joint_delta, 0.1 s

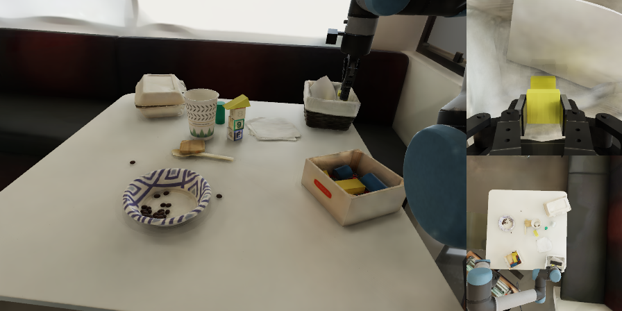R joints -243 -67 105 -128 -90 -79, 378 -455 95, 0 -1 -100, 27 -96 1, 27. Camera 226 386 355, 45 -72 -52, -84 -54 3

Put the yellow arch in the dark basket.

R500510504491500500473
